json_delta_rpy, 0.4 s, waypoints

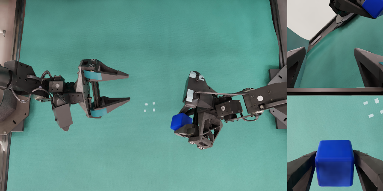R -83 -85 105, -12 62 -78, 91 -24 -33, 39. L 1 66 158, 0 -100 0, -71 0 -71, 62. Camera -155 5 778, 22 1 -98, -1 -100 -2

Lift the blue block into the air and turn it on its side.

{"right": {"position": {"x": 55.2, "y": 42.4, "z": 37.9}, "rotation": {"roll": 31.9, "pitch": 14.5, "yaw": -8.9}, "grip": 0.40}, "left": {"position": {"x": -0.6, "y": -0.2, "z": -0.4}, "rotation": {"roll": -0.2, "pitch": 0.5, "yaw": -0.1}, "grip": 1.00}}
